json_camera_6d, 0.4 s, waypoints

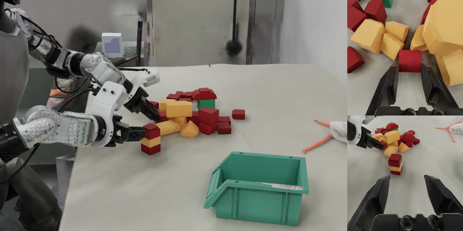R -86 31 995, 53 5 84, 81 24 -53, 52. L -43 0 1258, 68 57 47, 30 37 -88, 31. Camera 516, 0 -92 -39
{"right": {"position": [-0.086, 0.031, 0.995], "rotation": [0.231, -0.969, -0.086, 0.813, 0.241, -0.530], "gripper": 0.052}, "left": {"position": [-0.043, 0.000, 1.258], "rotation": [0.675, -0.733, -0.086, 0.296, 0.375, -0.879], "gripper": 0.031}}

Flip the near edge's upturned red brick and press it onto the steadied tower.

{"right": {"position": [-0.086, 0.031, 0.995], "rotation": [0.232, -0.969, -0.084, 0.813, 0.241, -0.530], "gripper": 0.052}, "left": {"position": [-0.057, -0.008, 1.249], "rotation": [0.663, -0.744, -0.081, 0.301, 0.364, -0.881], "gripper": 0.000}}
